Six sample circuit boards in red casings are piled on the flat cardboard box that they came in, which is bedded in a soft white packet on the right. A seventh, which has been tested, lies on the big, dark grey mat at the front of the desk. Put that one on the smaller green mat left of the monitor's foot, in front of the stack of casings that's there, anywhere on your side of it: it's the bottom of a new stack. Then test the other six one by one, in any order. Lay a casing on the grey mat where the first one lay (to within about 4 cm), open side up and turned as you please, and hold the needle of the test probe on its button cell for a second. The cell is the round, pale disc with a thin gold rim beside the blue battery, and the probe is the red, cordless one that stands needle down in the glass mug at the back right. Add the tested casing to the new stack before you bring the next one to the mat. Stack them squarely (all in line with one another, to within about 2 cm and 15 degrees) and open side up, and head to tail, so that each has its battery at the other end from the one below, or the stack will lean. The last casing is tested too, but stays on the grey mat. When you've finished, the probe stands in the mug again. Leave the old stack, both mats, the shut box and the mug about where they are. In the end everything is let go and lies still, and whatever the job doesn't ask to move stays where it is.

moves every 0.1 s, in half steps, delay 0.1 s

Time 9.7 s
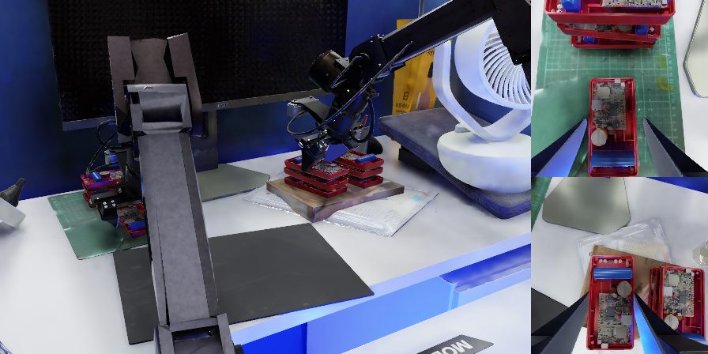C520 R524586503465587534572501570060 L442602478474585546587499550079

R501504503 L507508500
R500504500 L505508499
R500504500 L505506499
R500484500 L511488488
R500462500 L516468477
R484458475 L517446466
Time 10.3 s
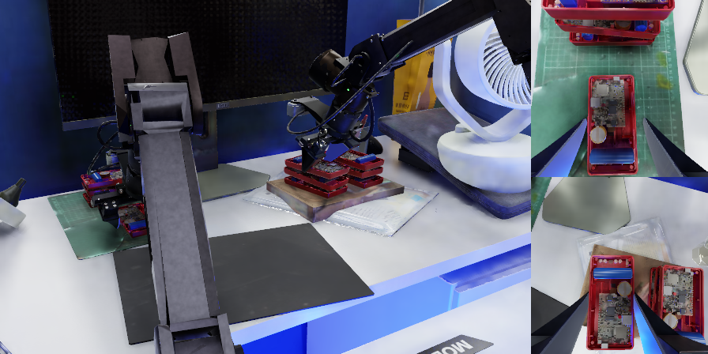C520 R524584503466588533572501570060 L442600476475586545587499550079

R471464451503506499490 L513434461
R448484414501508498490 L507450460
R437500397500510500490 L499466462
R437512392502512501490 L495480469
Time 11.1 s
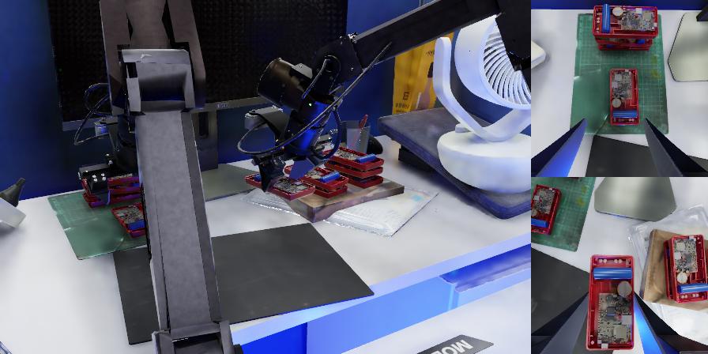C520 R503586467470588536576500565060 L442586468474585546586499551079

R441538402504516500490 L506504497
R443536407504516500490 L506504497
R447534412504514498490 L506504497
R464532438504512498490 L506504497
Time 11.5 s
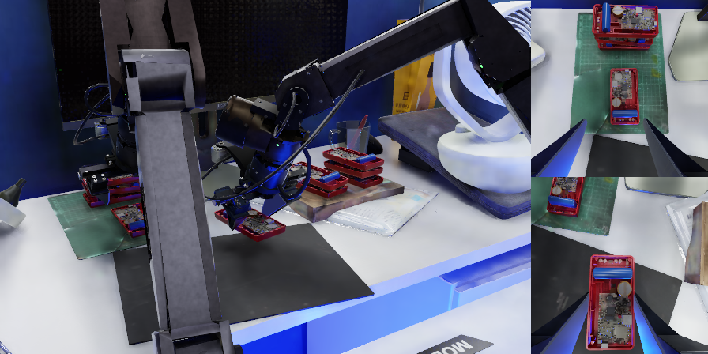C520 R490593447472588538580499560060 L442586468474585546586499551079

R478534458504510498490 L506504497
R490532481504508500490 L506502497
R495532497506508501490 L506502497
R497528505506506501490 L504502498
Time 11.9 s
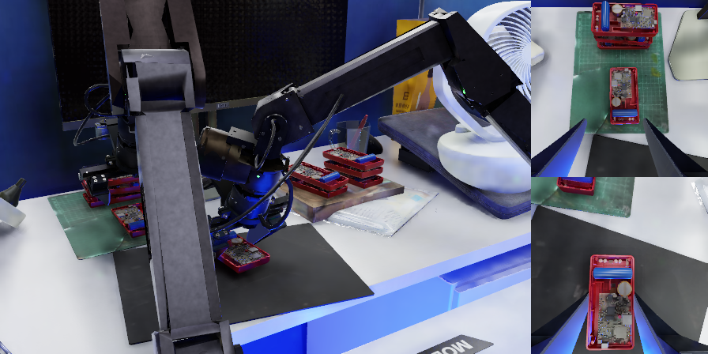C520 R487599440474588539582498558060 L442587468475585546587499550079

R499526506504504500490 L504502498
R500516504 L504500498
R500508504
R501506505
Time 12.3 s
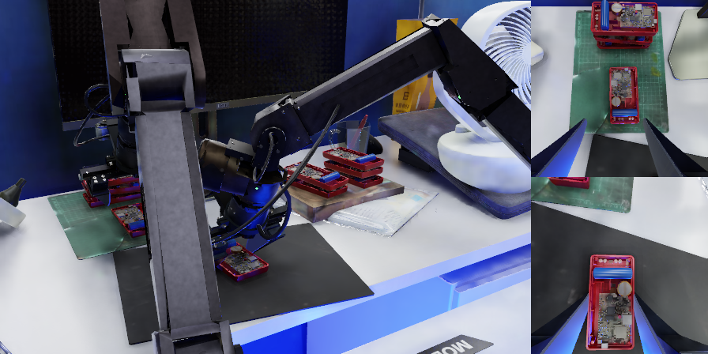C520 R487602440474588540582498557060 L442587467475585546587499550079

R502506504
R502506504
R502506504
R502504504
R502506504
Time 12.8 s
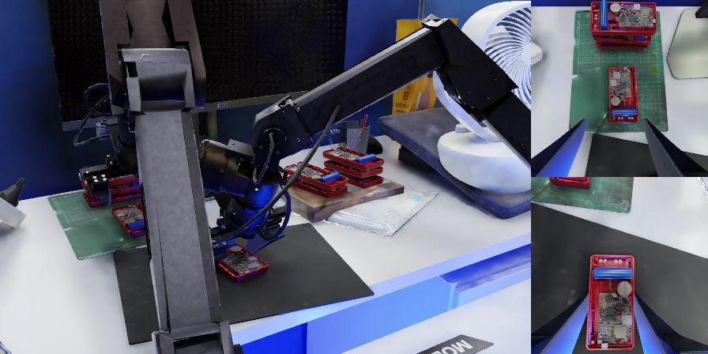C520 R487602440474588540582498557060 L443587467476585546587498549079

R502504504
R502504504
R502504504
R502504504
R502504504
R502504504503502499521
R502504504503502499521
R501502503501500498514
hold
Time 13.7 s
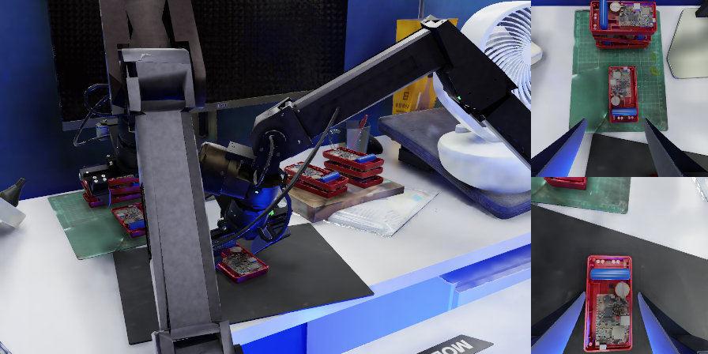C520 R487602441475587542583497556079 L443587467476585546587498549079

hold
hold
hold
R504480493
R506458490
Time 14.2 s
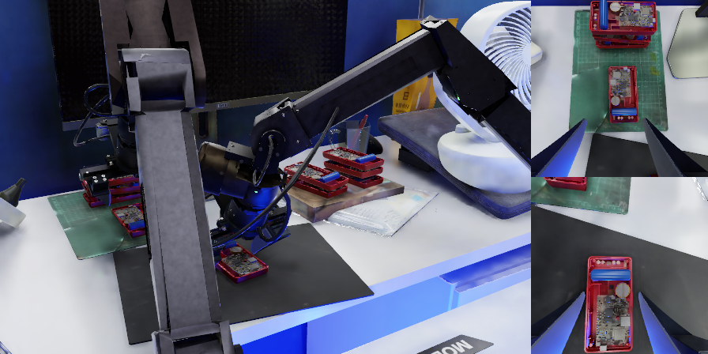C520 R487602441475588541583497556079 L443587467476585546587498549079

R520436505502504504500
R532418521507508508500
R556430562516516512494
R572450595523522513494
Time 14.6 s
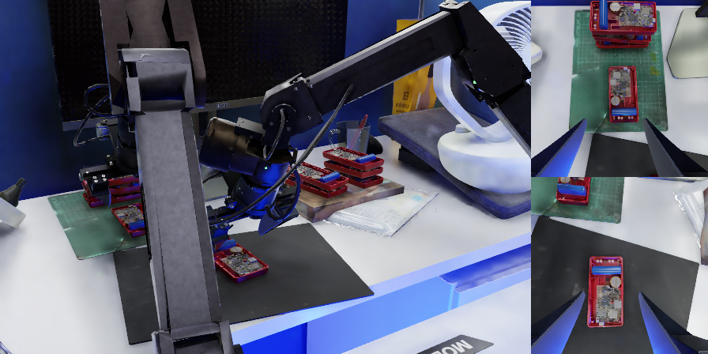C520 R493591443474586545584498554077 L443587467476585546587498549079

R578456617527524518491
R572452615527524520494
R570448612527522520491
R570452607526522519494
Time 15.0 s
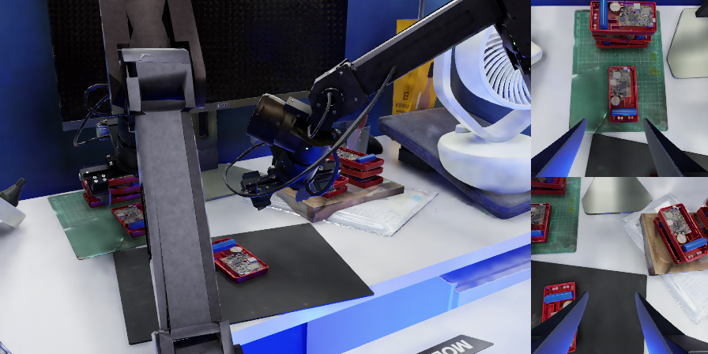C520 R509585465475576561592499539066 L443587467476585546587498549079

R573454609526522519491
R572454611528522519494
R572454611528522519491
R573456609528522519493
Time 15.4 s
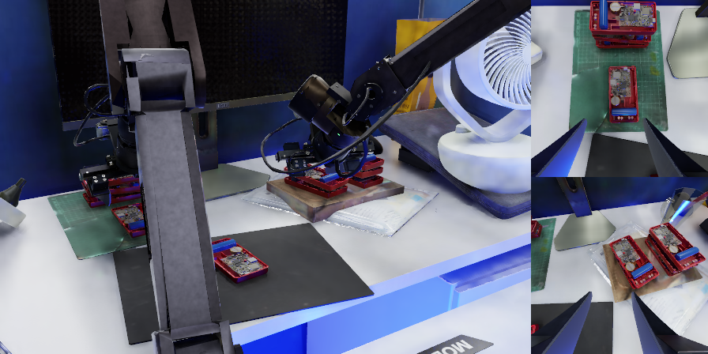C520 R524579486478563574597504525055 L443587467476585546587498549079

R575456610527522518490
R575456610527522518493
R575456610528522519491
R574458607528520519494
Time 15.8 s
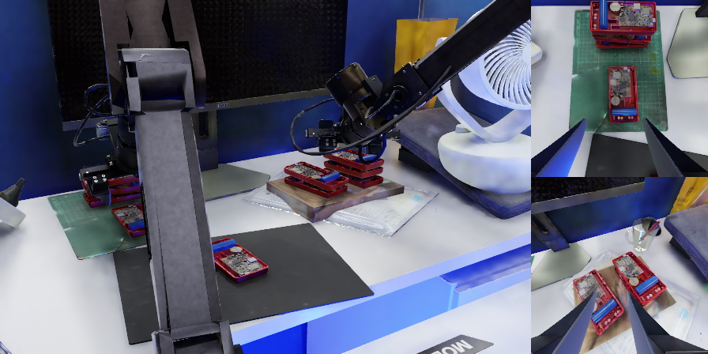C520 R539574507485549586599511511043 L443587467476585546587498549079

R571460605527520518491
R567462603525518517494
R550478589520514514494
R532486576516508512500
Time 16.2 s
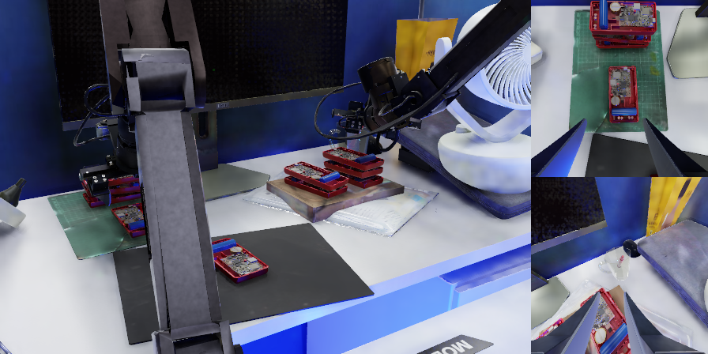C520 R554570527494536593598519499034 L443587467476585546587498549079

R511496557509502508500
R501502547507500504500
R494502534
R494502527
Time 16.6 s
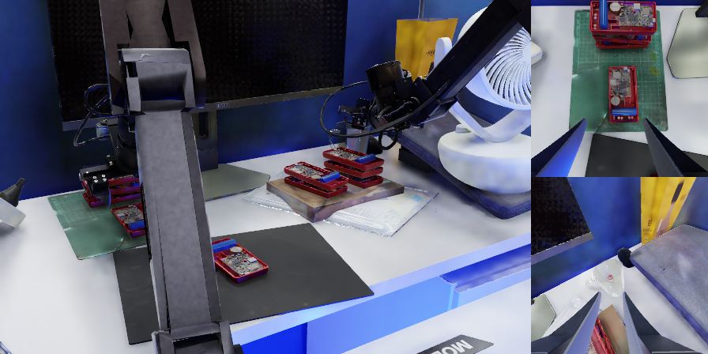C520 R556572536495533594598521497032 L443587467476585546587498549079

R494496515
R494492506
R496488502
R496488502
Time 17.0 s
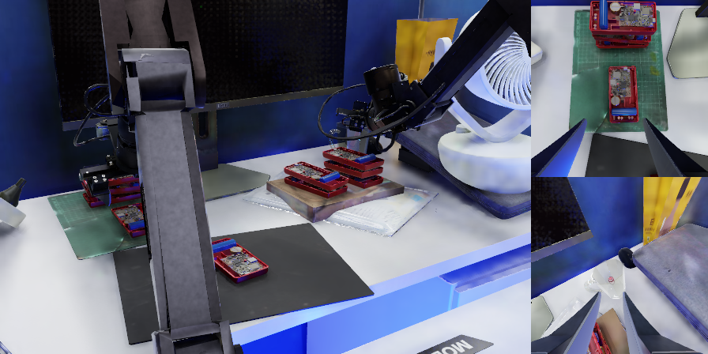C520 R555573537494533594598522498032 L443587467476585546587498549079

R497492501
R497492501
R497492501
R497492501
R499492502
R499492502
R498494499
R498494499
R500494500
R500494500
R500494500
R500494500
R500494500
R497500517502500504500
R495508532
R495514536500500504500
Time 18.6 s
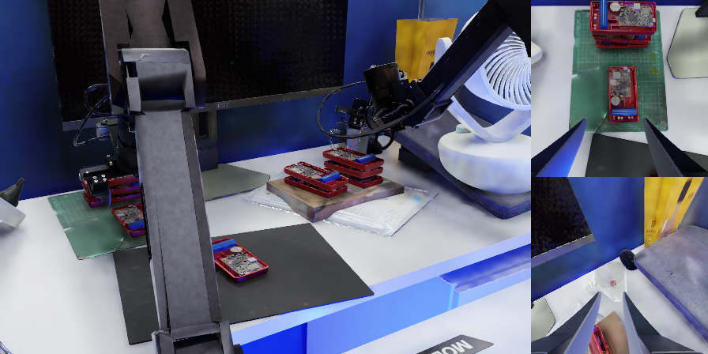C520 R554572540494531595597524499032 L443587467476585546587498549079

R497516533
R496510528
R497512521
R497510512
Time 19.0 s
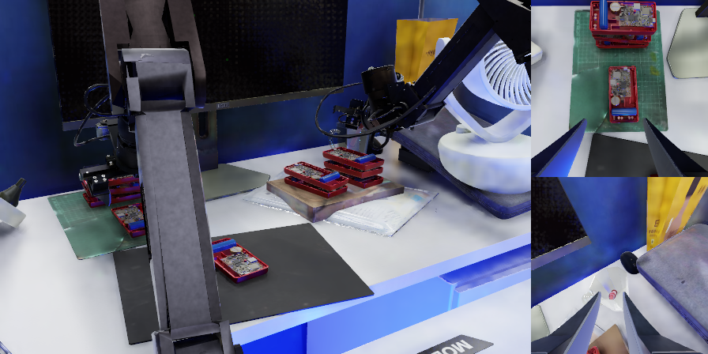C520 R554574546493531595597525499032 L443587467476585546587498549079

R500508504
R500504500499500502467
R500506500500500500467
R500504500500500500482
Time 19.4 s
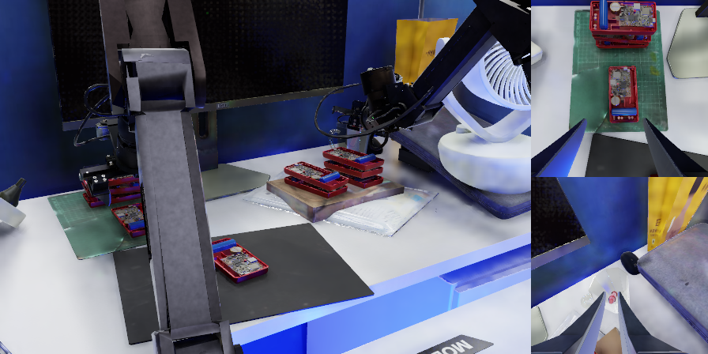C520 R554574547493531595597525499009 L443587467476585546587498549079

R500504500500500500491
R500504500498500499491
R500506500498500499491
R501506498
R500504500
R503484495
R506462490
R510430483
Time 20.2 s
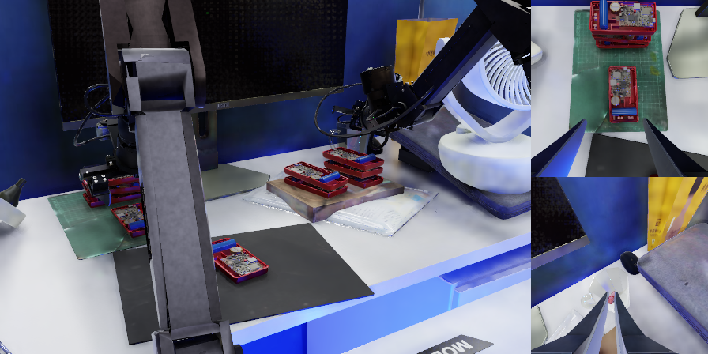C520 R554572546493532595597524499009 L443587467476585546587498549079

R512408479
R514398476
R515396474
R491420451495494497491
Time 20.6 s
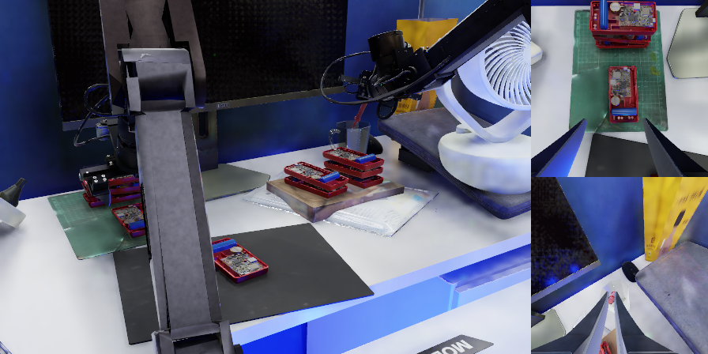C520 R557552542493530595597525499009 L443587467476585546587498549079

R469446429492488493491
R444480405491480488491
R435500393490478485491
R432516389488476484491
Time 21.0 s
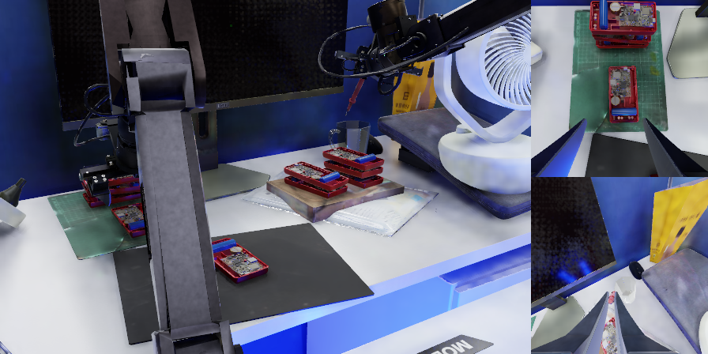C520 R547545526483535592597521510009 L443587467476585546587498549079

R432520389488476484491
R434518390490478485491
R434520390490478485491
R436520391490480485491
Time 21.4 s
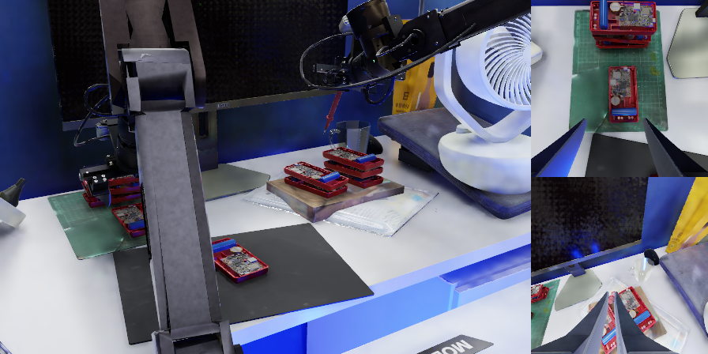C520 R532548505471542586596513526009 L443587467476585546587498549079

R436520391490480485491
R433518392490480485491
R433520397492480486491
R433528397490480485491
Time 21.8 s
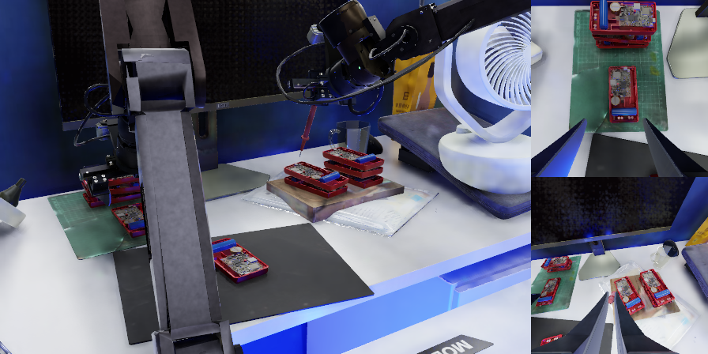C520 R518551483461550577591507541009 L443587467476585546587498549079

R433528397490480485491
R431528396492480486491
R433528397492480486491
R435528400493482484491
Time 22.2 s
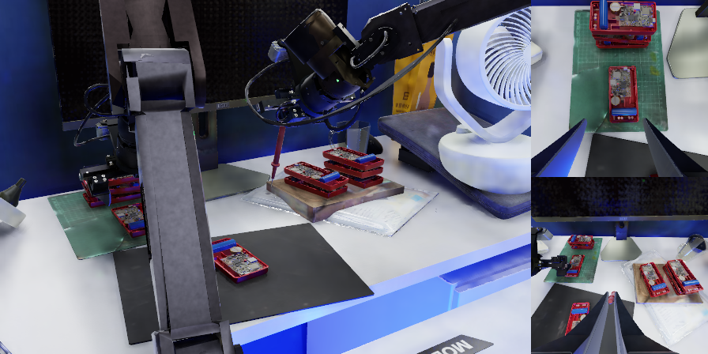C520 R503555462454558567583503555009 L443587467476585546587498549079

R436526403493482484491
R448526417494484487491
R460524433494486490491
R476526458495492493491
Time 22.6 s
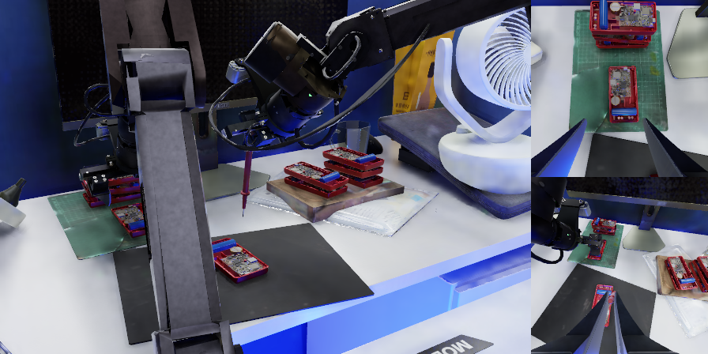C520 R492559446450564559576500565009 L443587467476585546587498549079

R486530476499496495491
R496530491
R499526495
R501516498
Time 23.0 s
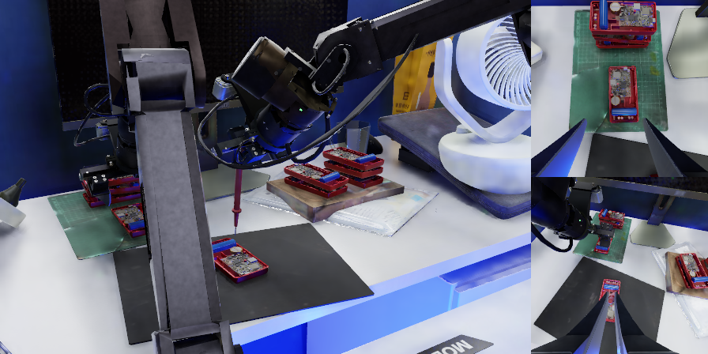C520 R490564442450565557575499567009 L443587467476585546587498549079

R502508501
R502504501
R502504501
R502504501
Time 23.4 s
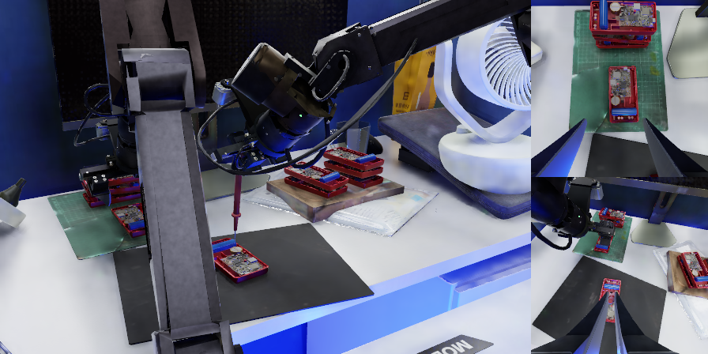C520 R490565442450565557575499567009 L443587467476585546587498549079

R502504501
R502504501
R502504501
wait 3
R502510501
